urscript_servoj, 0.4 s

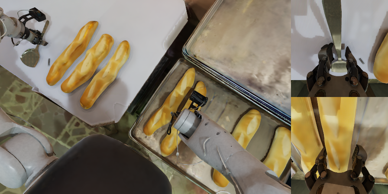R joints -136 81 123 -109 91 35 4, 403 -102 18, 26 0 -97, 2 -100 0, 85. L joints 124 16 -85 -59 -17 -35 -35, 336 697 22, 27 -1 -96, -5 -100 0, 34. Camera 208 -10 890, 20 13 -97, 56 -83 0
servoj([-2.3666, 1.4082, 2.1434, -1.8965, 1.5833, 0.6150, 0.0741]) # right
rq_move(75) # right
servoj([2.1663, 0.2744, -1.4888, -1.0214, -0.3028, -0.6184, -0.6121]) # left
rq_move(182) # left

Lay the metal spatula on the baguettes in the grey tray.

servoj([-2.3739, 1.4088, 2.1354, -1.8953, 1.5713, 0.6085, 0.0746]) # right
rq_move(86) # right
servoj([2.1711, 0.2744, -1.4907, -1.0193, -0.3027, -0.6196, -0.6097]) # left
rq_move(192) # left
